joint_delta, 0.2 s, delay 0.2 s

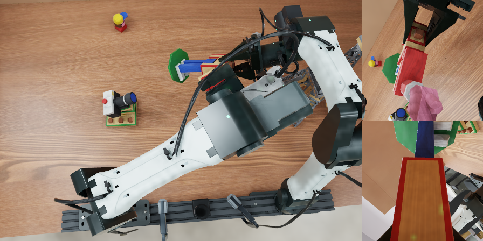R joints 3 106 90 -75 -75 37, 336 -76 251, -5 97 -23, -61 -21 -76, 31. L joints -69 101 121 -86 -37 -3, 226 -61 336, 68 -6 -73, -64 -54 -55, 88. Camera -4 50 883, 31 -1 -95, -7 -100 -1

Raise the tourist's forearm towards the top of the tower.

R513501501497527489484 L518505567521584352501
